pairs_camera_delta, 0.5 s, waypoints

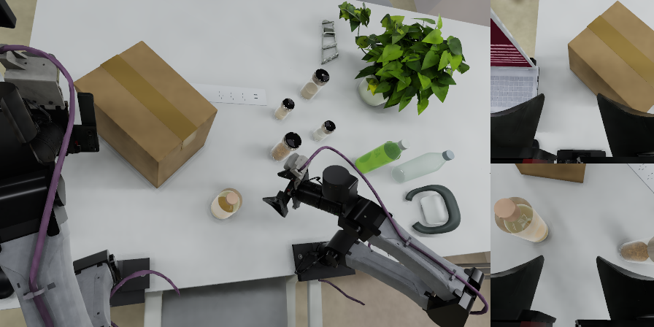R 79 64 806, -83 -29 48, 51 -74 43, 86. L -330 -74 521, -25 -61 76, 95 -1 30, 87. Camera 852, 28 -33 -90

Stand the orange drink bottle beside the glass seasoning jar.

R: position x=-50 y=+50 z=-39 rotation rx=+2.1 ry=-2.7 rz=-9.1 grip=+1 | L: position x=+0 y=+0 z=+0
